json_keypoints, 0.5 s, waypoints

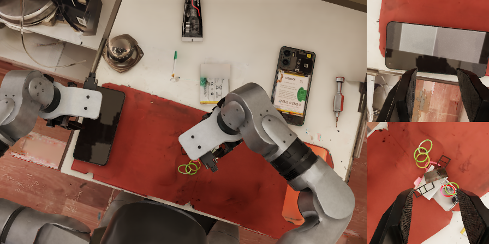R 232 -18 84, -29 24 -93, 64 77 0, 43. L 215 225 72, 5 -34 -94, -99 -17 1, 40. Camera 101 -11 932, 18 6 -98, 30 -95 0
{"right": {"points": [267.0, -46.7, 195.6, 212.4, -42.4, 84.3, 252.5, 5.7, 84.1]}, "left": {"points": [208.7, 265.4, 184.5, 185.1, 219.7, 71.9, 244.7, 229.8, 71.6]}}

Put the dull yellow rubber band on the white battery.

{"right": {"points": [234.0, -20.4, 154.1, 190.2, -36.9, 39.5, 213.7, 19.3, 38.5]}, "left": {"points": [208.7, 265.5, 184.5, 185.5, 219.8, 71.9, 244.3, 229.7, 71.6]}}
